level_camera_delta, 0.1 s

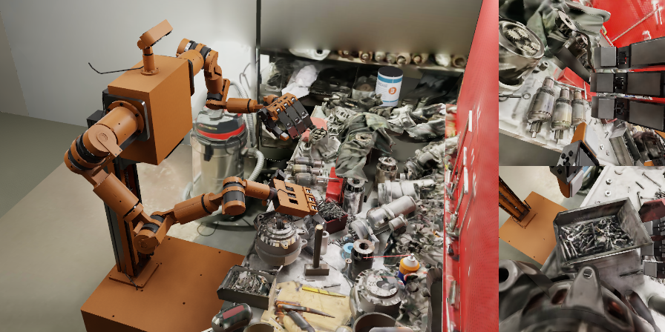R 99 1190 1453, -60 75 26, -56 -64 53, 114, tips -129 -32 146, -225 -161 110, -205 -195 105, -175 -219 90. L 174 1109 1833, 41 90 -14, 80 -43 -42, 22, tips -133 67 122, -119 91 119, -95 117 119, -72 141 108. Camera 1281, 0 56 83, 100 0 0

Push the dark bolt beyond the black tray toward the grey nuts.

R496499510500510502499t500500500i500500500m500500500r498499497 L500500500500500500499t500500500i500499500r500500500
